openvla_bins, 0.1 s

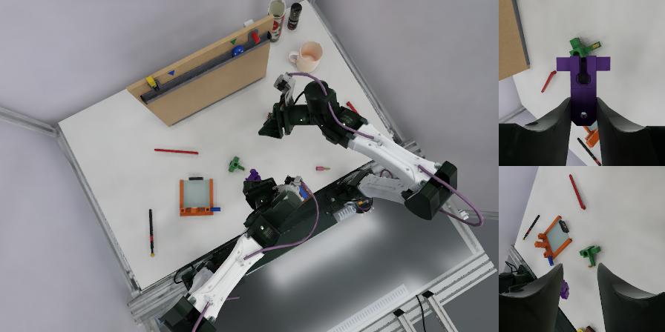R 46 -119 767, -90 -6 42, 37 -59 71, 38. L 3 63 825, -11 -56 82, 44 71 55, 26. Camera 958, 1 -12 -99

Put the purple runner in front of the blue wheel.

125 133 132 122 129 129 112 127 121 125 128 116 137 0
